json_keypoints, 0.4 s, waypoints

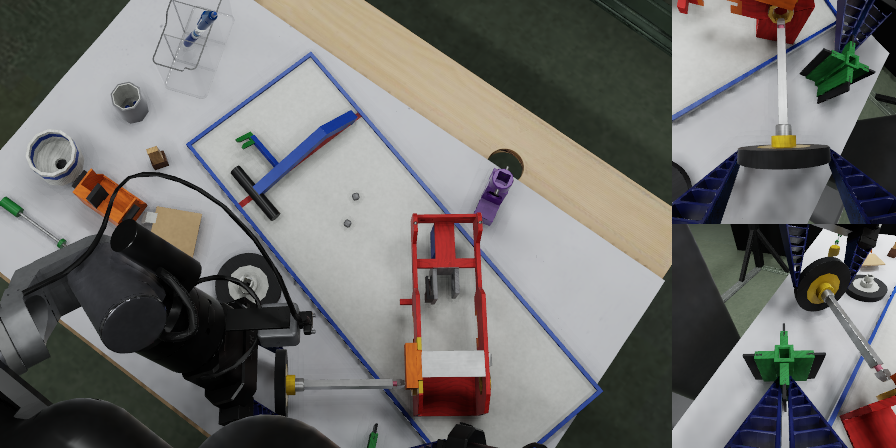R 182 -52 51, -35 80 -50, 92 40 0, 8. L 177 105 60, 13 -62 -77, -76 -57 32, 84. Camera 146 -2 1197, 19 14 -97, 59 -81 0
{"right": {"points": [223.4, -147.6, 110.9, 169.0, -57.8, 51.2, 194.6, -46.5, 51.2]}, "left": {"points": [161.0, 179.1, 153.3, 137.9, 75.4, 77.2, 216.5, 134.5, 43.7]}}

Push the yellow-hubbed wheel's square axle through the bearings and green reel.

{"right": {"points": [193.3, -160.4, 143.0, 144.9, -62.2, 92.8, 163.9, -56.4, 89.9]}, "left": {"points": [161.0, 179.2, 153.4, 153.2, 86.9, 70.7, 201.2, 123.0, 50.3]}}
